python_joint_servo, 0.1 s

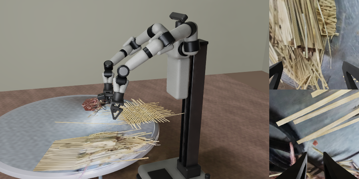R joints -39 53 -54 -90 -52 -39 -58, 410 -230 39, 0 -1 -100, 34 94 0, 23. L joints -85 26 -108 -50 105 43 -12, 507 269 160, 20 -5 -98, -29 -96 -1, 89. Camera 910 1703 847, -32 -88 -34, -94 34 0
right.servo_j([-0.678, 0.927, -0.949, -1.577, -0.900, -0.686, -1.012])
right.gripper.move(0.023)
left.servo_j([-1.482, 0.458, -1.881, -0.879, 1.839, 0.752, -0.203])
left.gripper.move(0.089)

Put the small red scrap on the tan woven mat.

right.servo_j([-0.670, 0.923, -0.947, -1.567, -0.911, -0.688, -0.993])
right.gripper.move(0.024)
left.gripper.move(0.090)
